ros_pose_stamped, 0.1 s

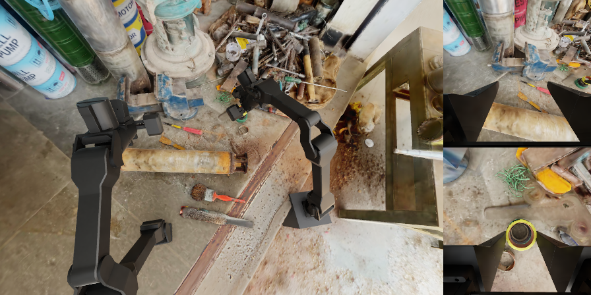R 474 -95 67, 31 13 -94, 41 -91 1, 48. L 355 305 279, 77 0 -64, 0 -100 1, 86. Camera 37 90 766, 35 -8 -93, -15 -99 3
right_pose: {position: {x: 0.4738, y: -0.0952, z: 0.0673}, orientation: {x: -0.963, y: -0.208, z: -0.167, w: 0.033}}
right_gripper: {position: 0.0475}
left_pose: {position: {x: 0.3550, y: 0.3048, z: 0.2794}, orientation: {x: 0.905, y: 0.002, z: 0.426, w: 0.003}}
left_gripper: {position: 0.0858}

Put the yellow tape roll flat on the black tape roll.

right_pose: {position: {x: 0.4741, y: -0.0956, z: 0.0637}, orientation: {x: -0.963, y: -0.208, z: -0.168, w: 0.033}}
right_gripper: {position: 0.0046}
left_pose: {position: {x: 0.3550, y: 0.3048, z: 0.2795}, orientation: {x: 0.904, y: 0.002, z: 0.427, w: 0.003}}
